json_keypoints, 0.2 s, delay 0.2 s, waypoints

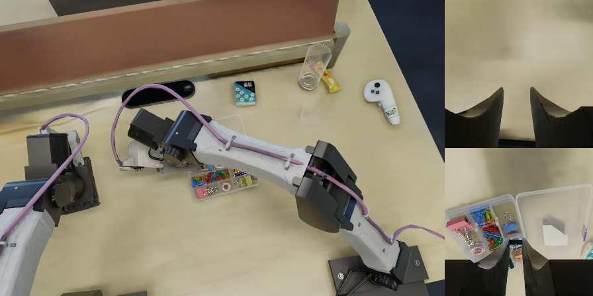R 306 65 75, 23 12 -97, 97 -8 22, 14. L 241 303 109, 39 4 -92, 11 -99 0, 30. Camera 3 43 868, 38 -6 -92, -16 -99 0
{"right": {"points": [278.6, 50.1, 191.4, 289.3, 65.9, 71.7, 322.3, 63.1, 79.2]}, "left": {"points": [193.7, 297.9, 219.4, 243.2, 278.4, 109.0, 237.9, 328.1, 109.1]}}

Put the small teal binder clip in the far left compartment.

{"right": {"points": [277.0, 63.5, 161.1, 289.5, 79.1, 42.3, 309.1, 80.1, 46.2]}, "left": {"points": [195.1, 298.3, 219.8, 243.8, 278.7, 109.0, 238.6, 328.5, 109.3]}}
